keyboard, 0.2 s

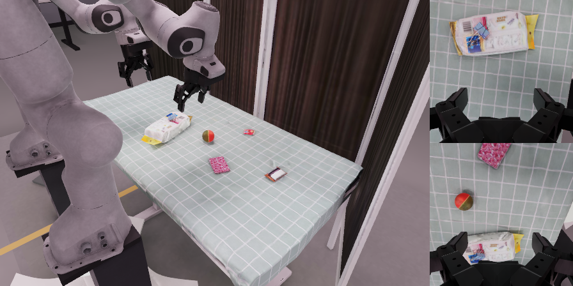R -81 473 921, -18 97 15, -67 -1 -74, 85. L -300 485 1143, 14 98 -11, -66 1 -75, 85. Camera 679, 0 56 83, 100 0 0

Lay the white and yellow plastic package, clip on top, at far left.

R> a6 f16 w22 i1 q1 j2 L> d9 f17 s3 k1 q1 l1
